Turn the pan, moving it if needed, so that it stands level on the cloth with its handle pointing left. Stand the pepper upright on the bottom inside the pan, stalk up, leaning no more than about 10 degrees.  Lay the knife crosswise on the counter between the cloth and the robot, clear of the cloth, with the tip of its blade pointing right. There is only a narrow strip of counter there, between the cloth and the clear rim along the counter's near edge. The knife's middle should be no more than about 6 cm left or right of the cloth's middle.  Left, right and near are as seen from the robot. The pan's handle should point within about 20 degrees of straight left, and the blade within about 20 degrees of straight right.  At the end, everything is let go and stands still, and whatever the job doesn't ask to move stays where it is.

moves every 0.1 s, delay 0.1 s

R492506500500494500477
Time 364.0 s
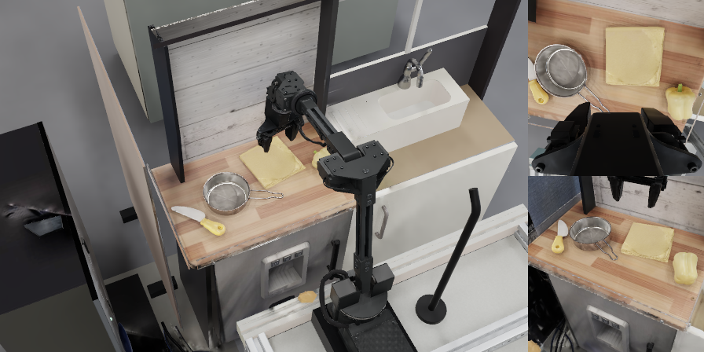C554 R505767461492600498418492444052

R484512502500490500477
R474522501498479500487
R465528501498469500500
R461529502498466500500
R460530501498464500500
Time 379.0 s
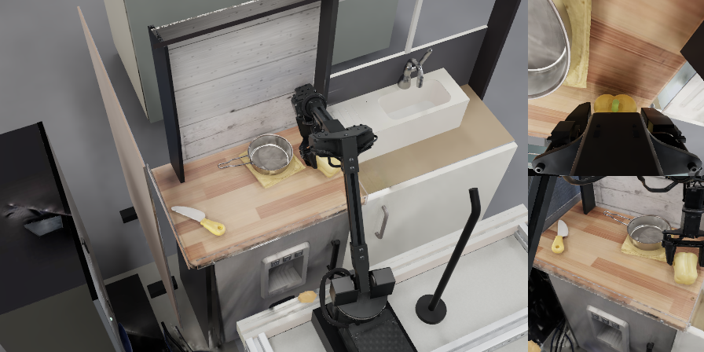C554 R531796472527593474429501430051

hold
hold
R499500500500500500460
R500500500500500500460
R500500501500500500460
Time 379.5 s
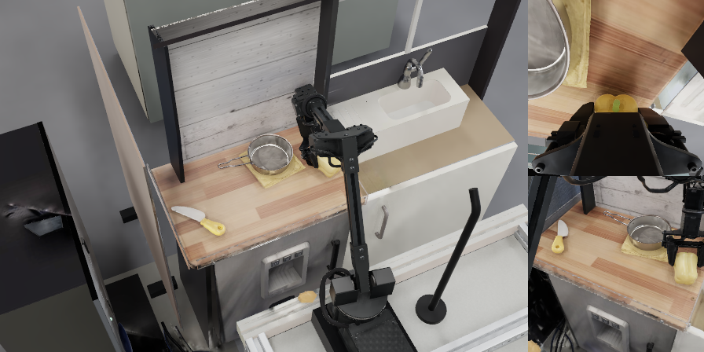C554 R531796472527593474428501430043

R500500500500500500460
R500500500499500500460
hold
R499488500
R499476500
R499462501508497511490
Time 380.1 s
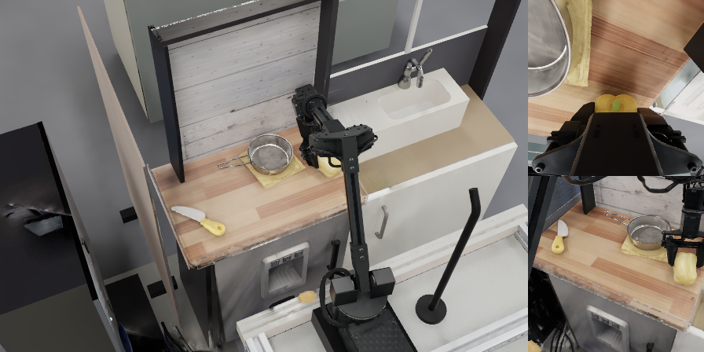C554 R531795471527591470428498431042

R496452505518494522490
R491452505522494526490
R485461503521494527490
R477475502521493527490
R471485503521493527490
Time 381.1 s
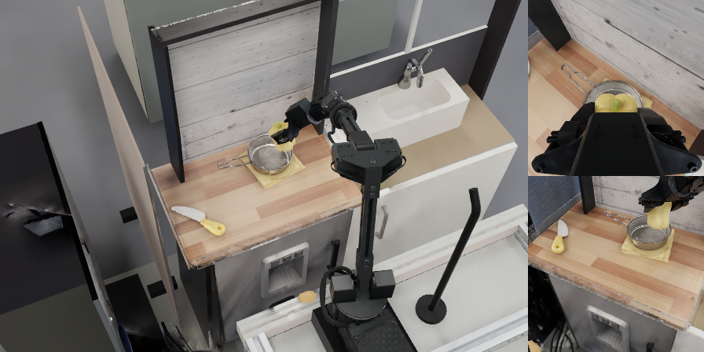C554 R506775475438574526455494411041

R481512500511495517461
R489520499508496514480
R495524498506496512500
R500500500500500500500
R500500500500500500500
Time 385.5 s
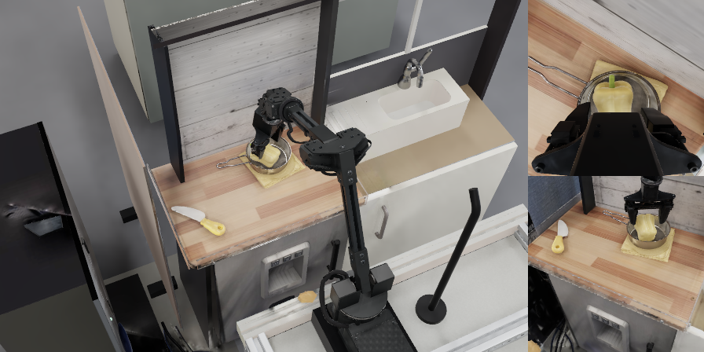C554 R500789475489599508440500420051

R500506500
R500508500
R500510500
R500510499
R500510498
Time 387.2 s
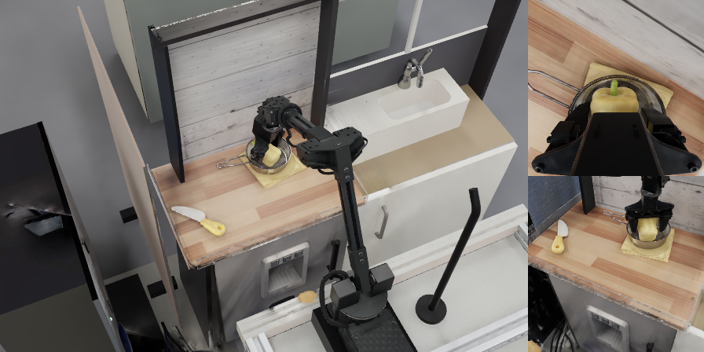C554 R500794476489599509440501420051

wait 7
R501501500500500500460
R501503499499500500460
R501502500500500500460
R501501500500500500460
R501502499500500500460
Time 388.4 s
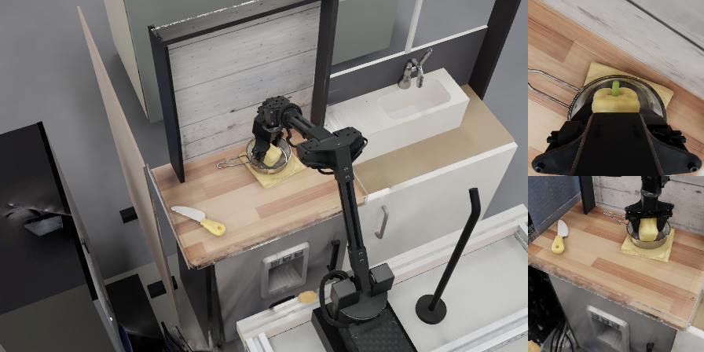C554 R500794476489599509440501420041

R501502499500501500460
hold
hold
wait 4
R501490500
R500478500
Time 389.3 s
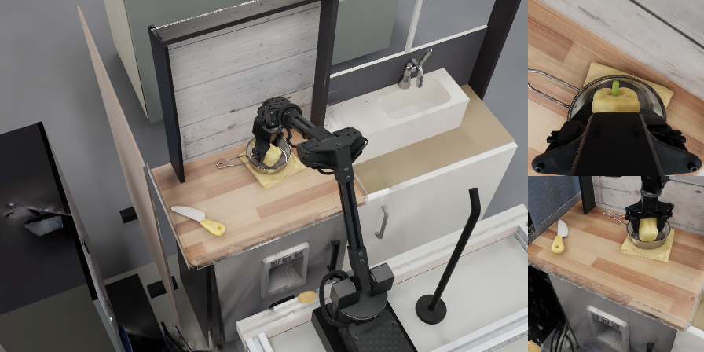C554 R500795476489599509440501420041

R501468500
R501460501501499501490
R510468493502498501490
R518477487504498501490
R531485473503497501490
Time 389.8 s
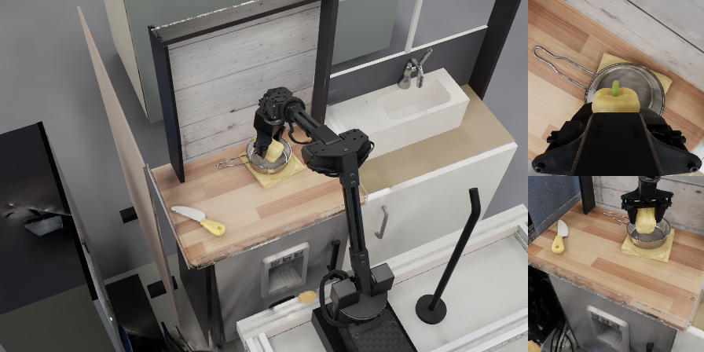C554 R503785470490599505443498418041

R541490466502497501490
R542492467502498501490
R538494471503499501490
R526506481503500501490
R515515492503500501490
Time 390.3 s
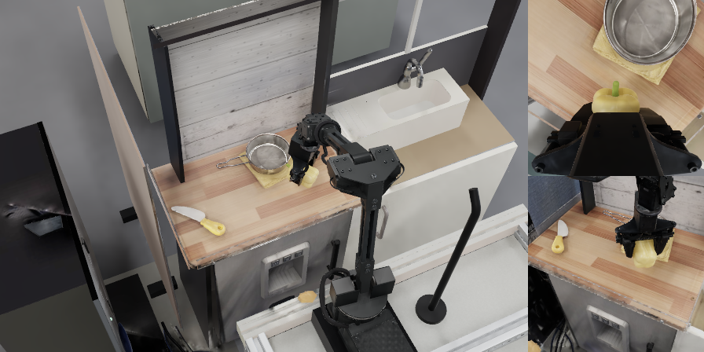C554 R519786454490599504449499414041

R507518497
R504517500
R502510501
R501502501
R500497503
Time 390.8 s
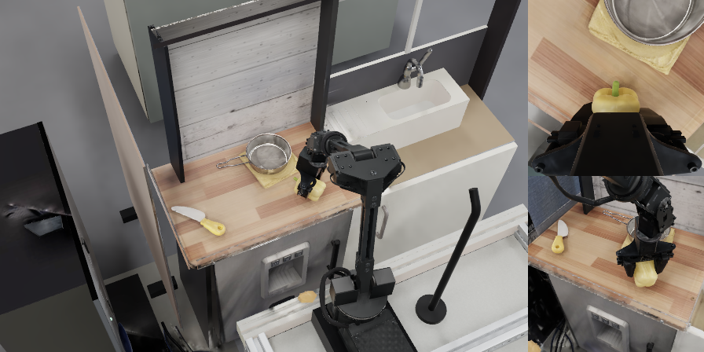C554 R522794452489599506450500413041

R500497503
R500497503
R500497503
R500497502
R500498502
R500498502
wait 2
R499502500
R499506500
R500505500
R500506500
R500508500
R499507499
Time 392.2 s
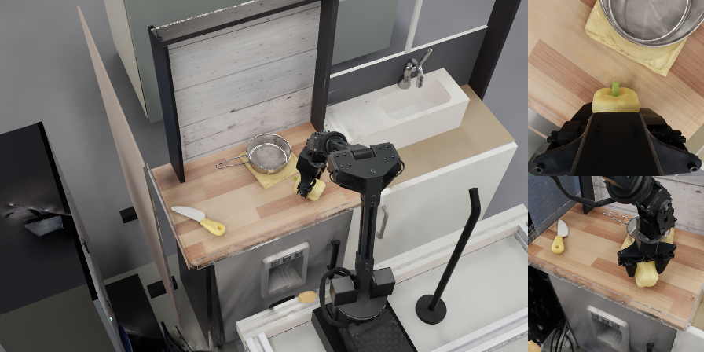C554 R522795453489599508449501414041

R500508498
R500509499
R500508498
R500504498
R500500500
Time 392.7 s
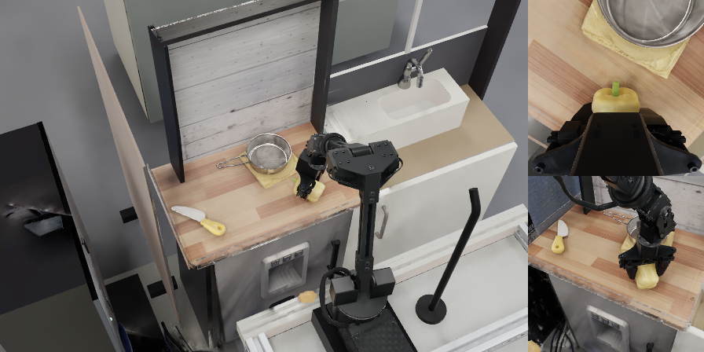C554 R522797454488599508449501414041

hold
hold
R500502499
R500501499500500500514
R500501499500500500511
R500501500500500500509
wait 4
R500499499499500498500
R500498500498500496500
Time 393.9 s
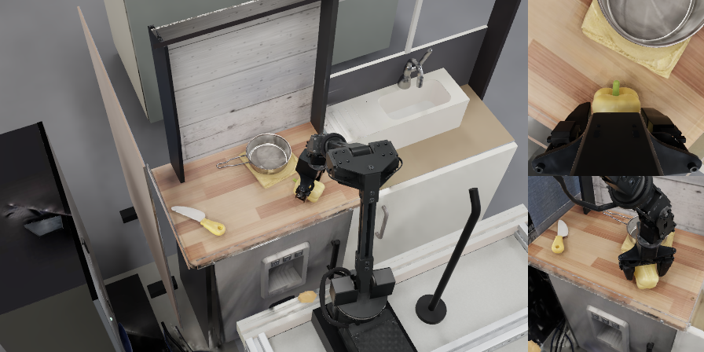C554 R522797454489599508449501414051

R497497501493500488500
R496498500487501480500
R490500504486499477500
R488503503485498476500
R490506502489497482500
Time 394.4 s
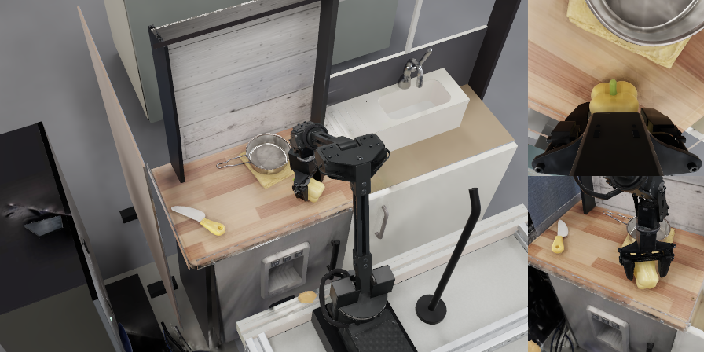C554 R523797453522596485445499416051

R492507502493498489500
R496503501496499494500
R498501501
hold
hold
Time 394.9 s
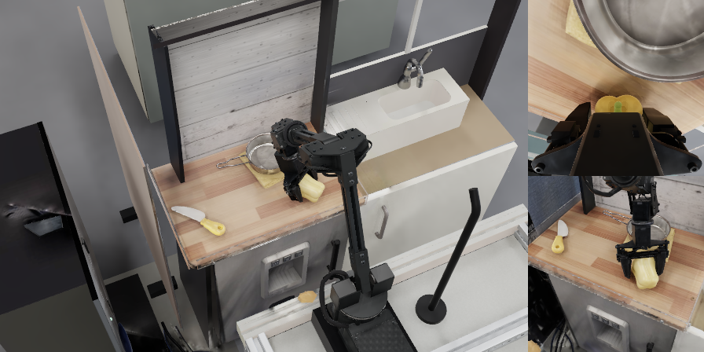C554 R521798453531593479447498416051

hold
hold
hold
hold
hold
R498499501500500500460
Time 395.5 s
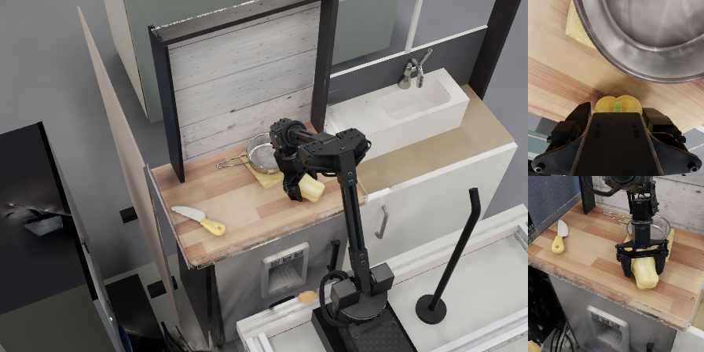C554 R521798454532592479447499415051

R496499503501500500460
R497500502501500500460
R498500500500500500460
R500499500500500500460
hold
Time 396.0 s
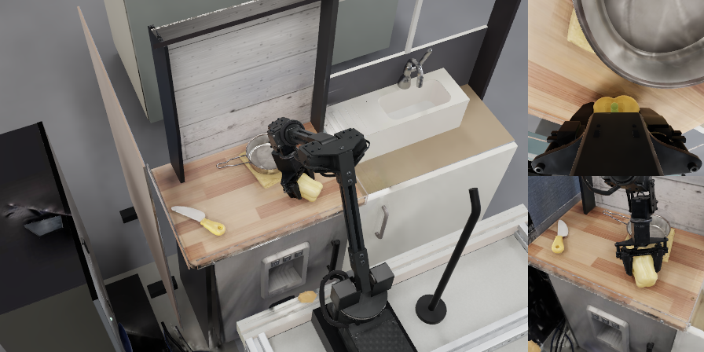C554 R520798454532593479447499415043

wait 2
R500488500
R500476500
R498464503507499513490
R495456505514497525490
R490457511518498530490
R492466514517500531490
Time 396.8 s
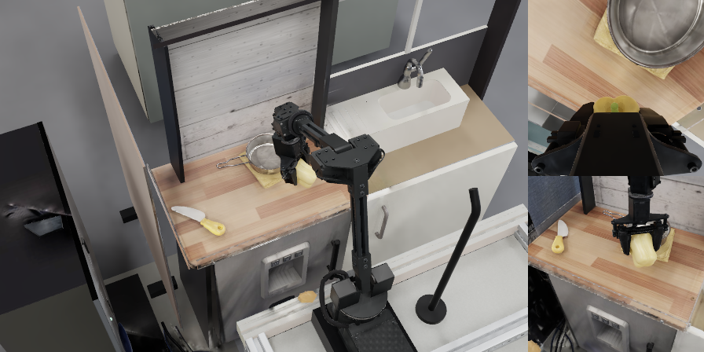C554 R516784456512599490452497412043

R488479520517500531490
R485489523517500530490
R485496523515500529490
R485499523514500528490
R487502522512500526490
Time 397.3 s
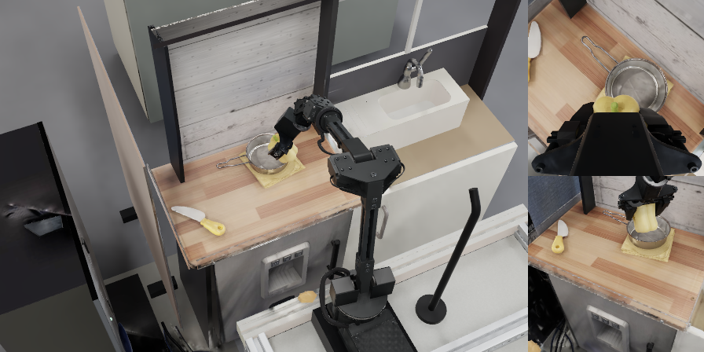C554 R504774468450584520461499408043

R488506520510500524490
R491514517509501521490
R494519514508501519490
R499524507505501516490
R502526501503501513490
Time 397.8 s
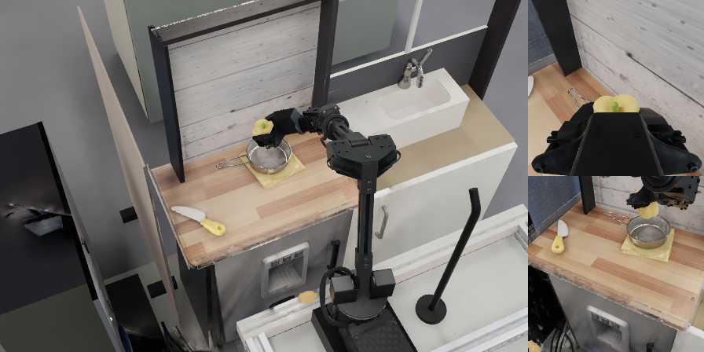C554 R497777476423556531464503407043

R504524498501501509490
R504521498500501506490
R504512499499501504490
R504507499
R503503499
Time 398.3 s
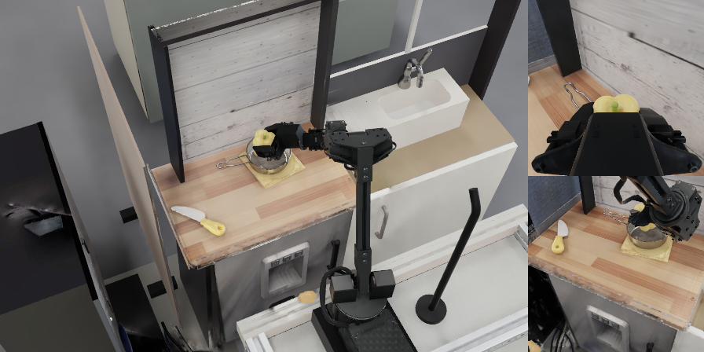C554 R497785476416544532465502406043

R503502499
R503502499
R503502499
R502502500
hold
hold
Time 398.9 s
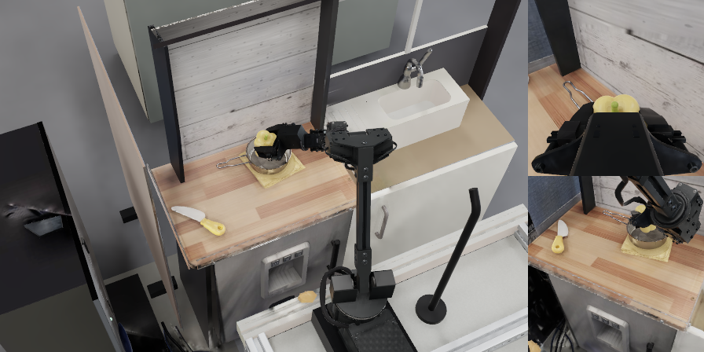C554 R497785476416544533464501407043

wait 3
R500503500
R500505500
R500507499
R500507500
R500508500
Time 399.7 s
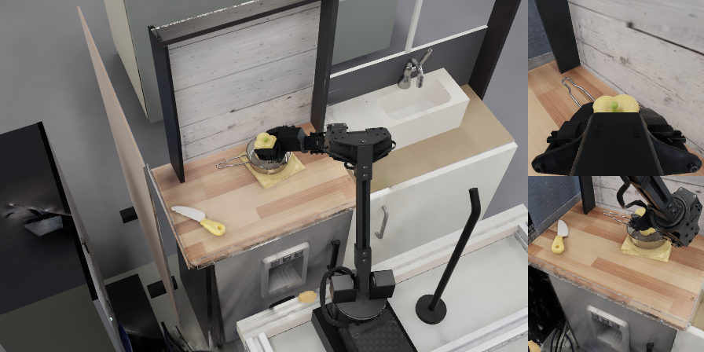C554 R498787476416544533464501407043

R500507500
R500507500
R500508500
R500507500
R500506500
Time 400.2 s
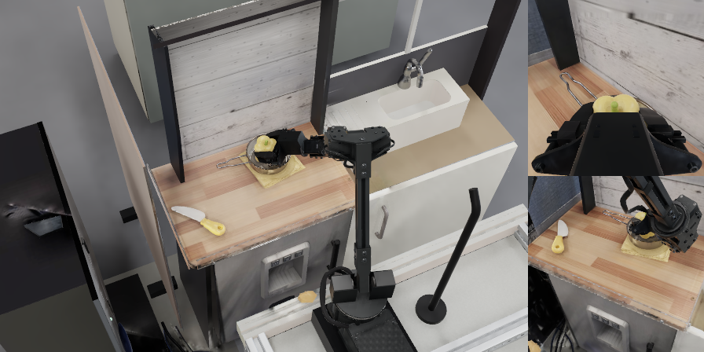C554 R498789476416542533464502407043

R500500500500500500490
R500500500
R500502500
R500502500
R500502500499500499514
R501502500500500499510
R500502500500500500508
hold
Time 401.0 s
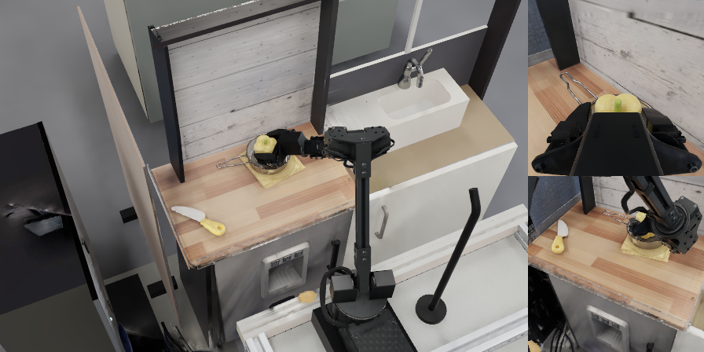C554 R498790476416542533464501407050

hold
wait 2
R507490497
R515480494
R515464492498501495500
R512451490497501491500
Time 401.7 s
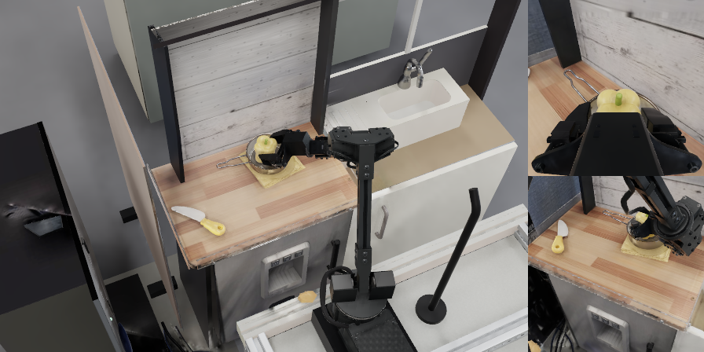C554 R501787474416545532464498407051

R496455484499501487500
R482466478498501485500
R471479469495499483500
R462488462495497482500
R464493464495497483500
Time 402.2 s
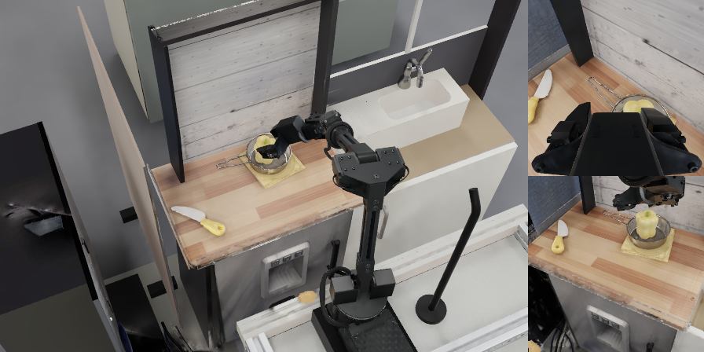C554 R499773464434569529457497410051

R466495466495496485500
R468495469496496485500
R469494471496496485500
R466496467495496484500
R463497464493497483500
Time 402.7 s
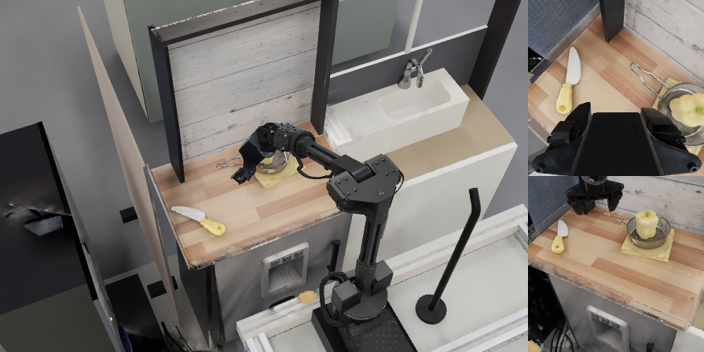C554 R487775449460590518454498411051

R463511463492496481500
R465527464491496479500
R474540470491496481500
R480545479492496483500
R489537487494498488500
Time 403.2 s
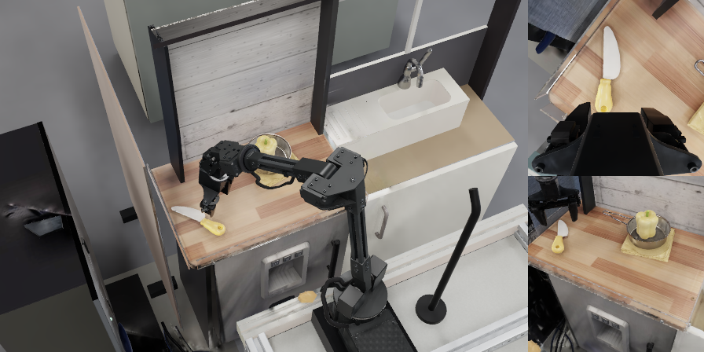C554 R474785435492600504455500411051

R493529492496499492500
R495514497499499497500
R496504499
R497499499
R496498499
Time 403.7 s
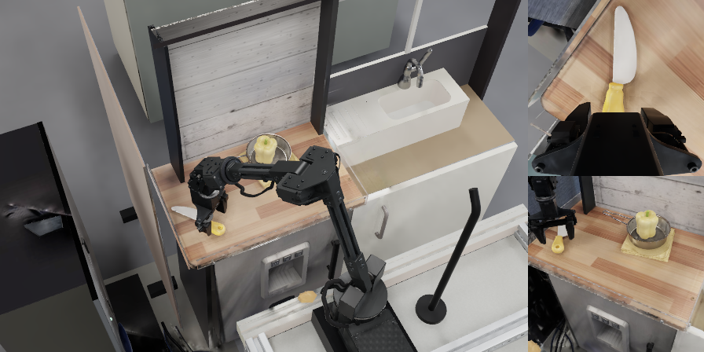C554 R473794432502600498455499411051

R497498499
R497498500
R497498500
R498498500
hold
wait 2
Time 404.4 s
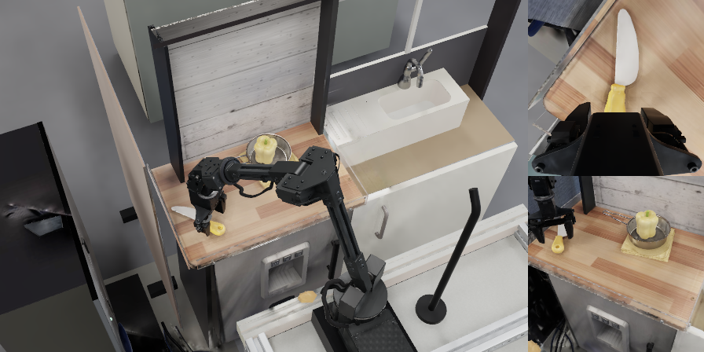C554 R472794432502600499456500410051

R499502500500501500493
R497505499500501500493
R497508498
R498507499
R500507499
R500508500
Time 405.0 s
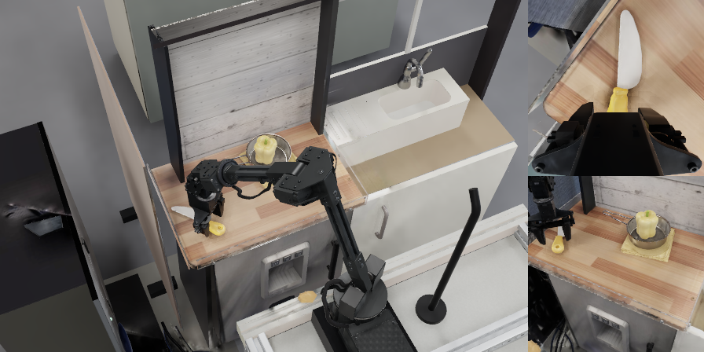C554 R471796432502600499456500410045

R500509500
R501508499
R501508499
R501509499
R501510499
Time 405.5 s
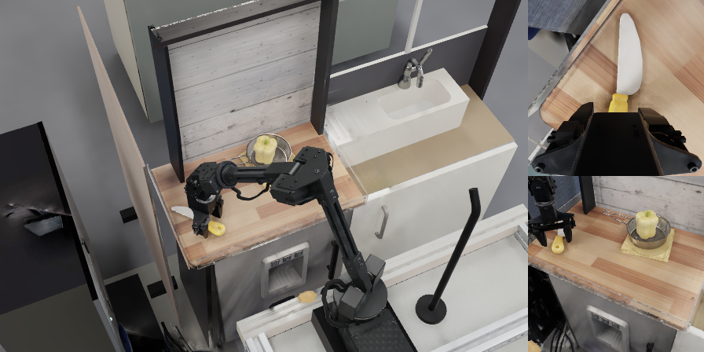C554 R471799432501600500456500410045

R502510498
R502511499
R502508498
R502505498
R500500500
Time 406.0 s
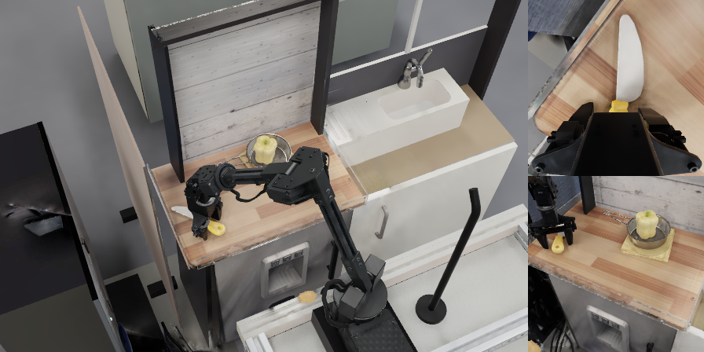C554 R470801433501600500456500410045

hold
R502502499
R502503498
R502503498499500499460
R502503498500500499460
R503503499500500499471
R502502499499500500478
R500501500500500500478
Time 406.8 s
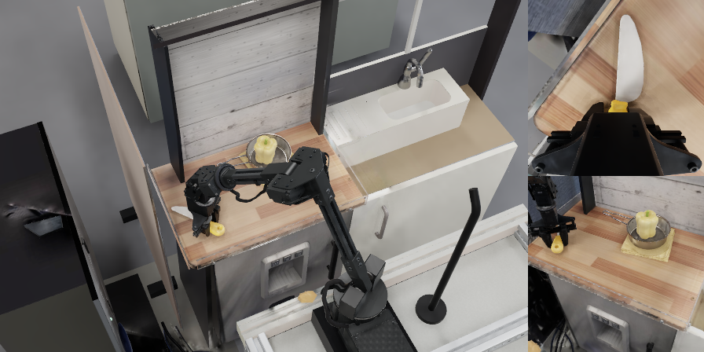C554 R470801432501600500456501410024

R501501500500501500478
R501490500
R501479500500502500490
R505472502500515500490
R507467504501526501490
R514475508501530501490
R521484511501532502490
R526490513501534501490
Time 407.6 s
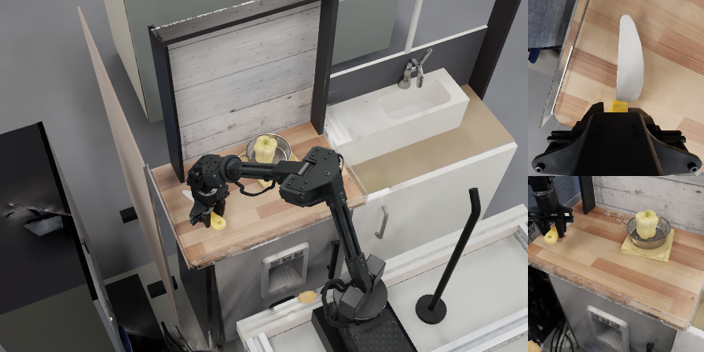C554 R473791433501600499427500432024

R527494512501535500490
R525496511501534500490
R525497510501533501490
R524497511501534501490
R524496511501534501490
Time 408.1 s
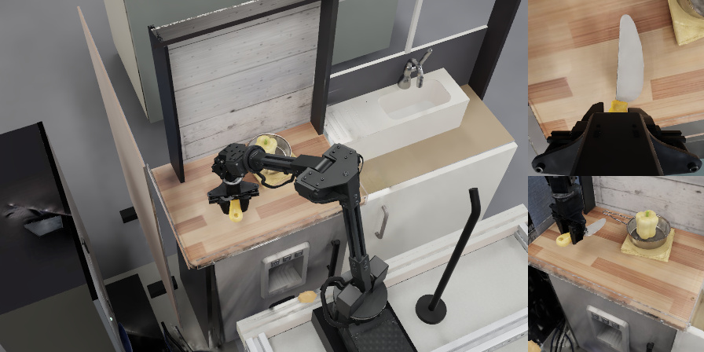C554 R485790437502600498401502488024

R524496511501534501490
R524497510501535501490
R525498511501535501490
R526499511501534500490
R526501511501534500490
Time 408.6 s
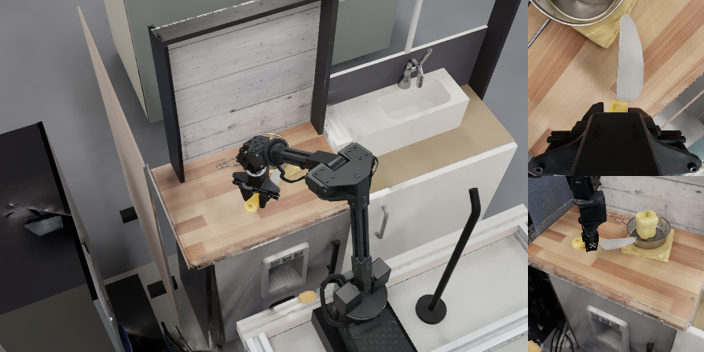C554 R497790442501600498416502554024

R527504511501533501490
R523510509501529501490
R518514507501525500490
R512515503500518500490
R508516501499512500490
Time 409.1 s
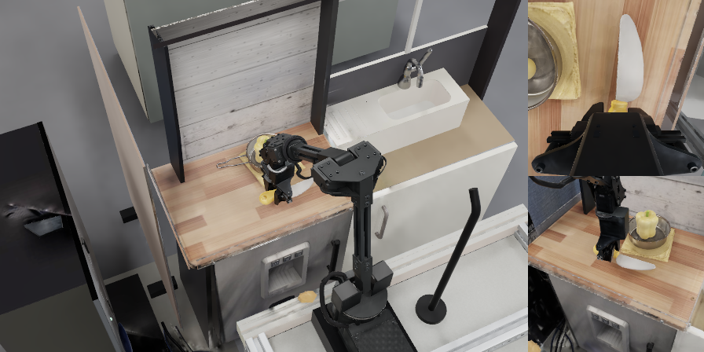C554 R505793446500600500448500585024

R505510499499506500490
R503504499
R502501499
R502501499
R502501499
R502500500
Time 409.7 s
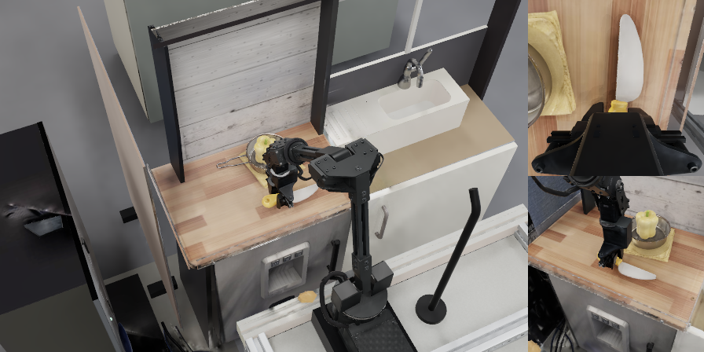C554 R507797446500600500454500589024

hold
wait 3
R500500499500496500490
R499501497500492500490
R499504498500494500490
R499506499
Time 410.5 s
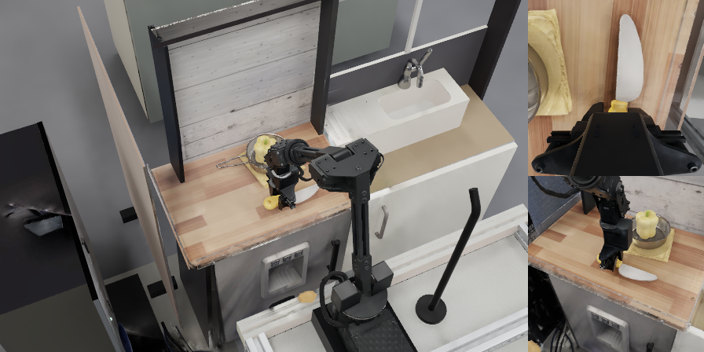C554 R507797446500600500449500586024

R499507499
R499508499
R499508498
R499507498
R499505498
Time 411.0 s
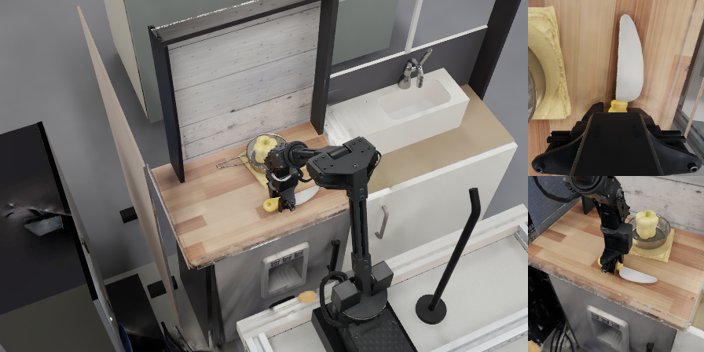C554 R507800446500600500449500586024

R500503499
hold
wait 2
R499501499500499500518
R499500500500500500518
R500500499499500499514
